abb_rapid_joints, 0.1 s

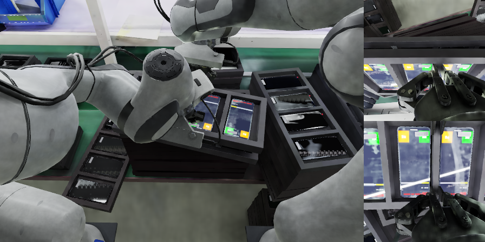R joints 5 8 22 -116 5 113 39, 460 -39 419, -22 5 -98, 27 96 -1, 15. L joints -14 -29 -37 -159 -11 155 -27, 326 -3 424, 37 -10 -92, 26 97 0, 15. Camera -123 -5 991, 62 1 -79, 2 -100 0
T_ROB_R: MoveAbsJ [4.6,8.1,22.1,-116.2,5.1,113.5,38.7], vmax, fine, tool0;
T_ROB_R: g_MoveTo 14.5;
T_ROB_L: MoveAbsJ [-14.2,-28.8,-36.9,-158.9,-10.6,154.7,-27.4], vmax, fine, tool0;
T_ROB_L: g_MoveTo 14.8;

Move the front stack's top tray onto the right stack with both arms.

T_ROB_R: MoveAbsJ [4.6,8.2,22.1,-116.1,5.4,113.4,38.4], vmax, fine, tool0;
T_ROB_R: g_MoveTo 0.5;
T_ROB_L: MoveAbsJ [-14.0,-27.9,-37.1,-159.0,-10.5,155.1,-27.5], vmax, fine, tool0;
T_ROB_L: g_MoveTo 0.4;
